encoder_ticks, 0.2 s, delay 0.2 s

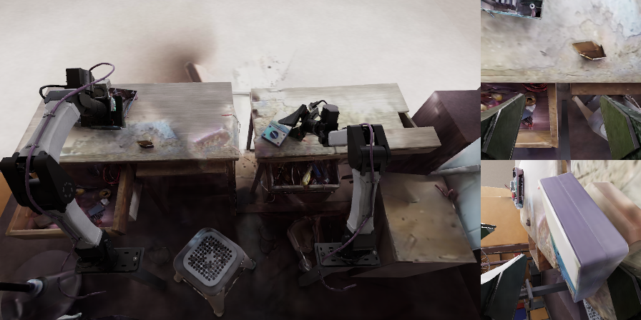R joints 2 131 76 31 -49 55, 517 -237 60, 57 77 -28, 6 -38 -92, 87. L joints 3 102 97 -51 2 2, 431 422 189, 55 0 -83, 1 -100 0, 86. Camera -183 -17 908, 53 -3 -85, -3 -100 1
2068,3543,2912,2398,1487,2674,87,2086,3212,3153,1467,2066,2073,86

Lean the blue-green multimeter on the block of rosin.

2028,3513,2847,2404,1458,2647,87,2086,3212,3153,1467,2066,2073,87
